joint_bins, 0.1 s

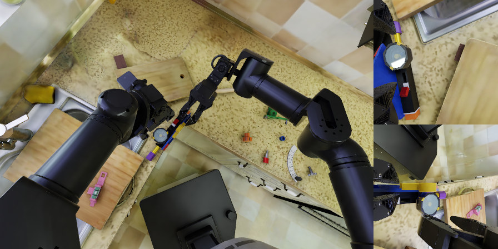R joints -77 -22 103 -40 -45 -27 81, 473 -63 85, -39 60 -70, 84 54 0, 17. L joints -102 15 -125 -68 -163 24 64, 479 42 105, -12 -4 -99, 34 -94 0, 82. Camera 363 79 799, 13 -20 -97, -36 -92 14

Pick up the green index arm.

128 128 127 131 127 127 131 72 128 128 128 128 128 128 128 230
